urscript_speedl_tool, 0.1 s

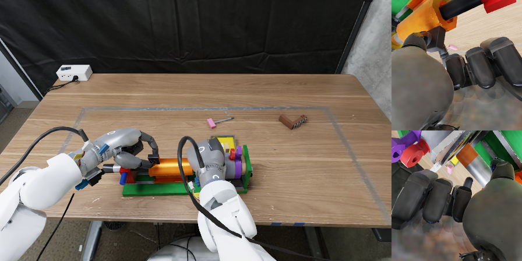R 13 553 358, 24 91 34, 0 35 -94, 41, tips -60 -140 229, -57 -190 228, -27 -140 130, -8 -146 121, 9 -152 116. L -124 516 359, 50 87 1, -2 0 100, 13, tips -56 160 215, -56 181 215, -28 152 127, -8 158 118, 9 162 111. Camera 642, -1 74 67, 100 2 0

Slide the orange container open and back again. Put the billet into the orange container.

speedl(in_tool([0.022, -0.027, -0.119, 0.02, -0.01, 0.03]), a=5) # right
rq_move(140) # right
set_thumb([0.000, 0.000, 0.000]) # right
set_index([0.000, 0.000, 0.000]) # right
set_middle([0.000, 0.000, 0.000]) # right
set_ring([0.000, 0.000, 0.000]) # right
set_little([0.000, 0.000, 0.000]) # right
speedl(in_tool([0.000, 0.000, 0.000, 0.00, 0.00, 0.00]), a=5) # left
rq_move(247) # left
set_thumb([0.000, 0.000, 0.000]) # left
set_index([0.000, 0.000, 0.000]) # left
set_middle([0.000, 0.000, 0.000]) # left
set_ring([0.000, 0.000, 0.000]) # left
set_little([0.000, 0.000, 0.000]) # left
